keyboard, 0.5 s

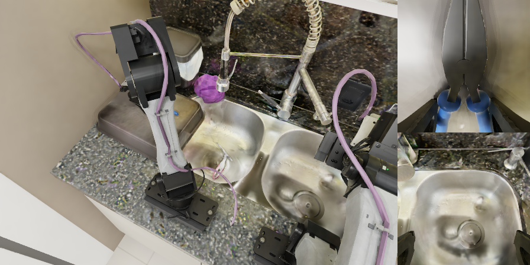R 347 518 306, 33 71 63, 89 0 -46, 89. L -164 649 561, 1 100 -2, 49 1 87, 45. Camera 876, 0 82 57, 100 0 0

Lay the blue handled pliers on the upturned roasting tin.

R> x1 L> r9 z45
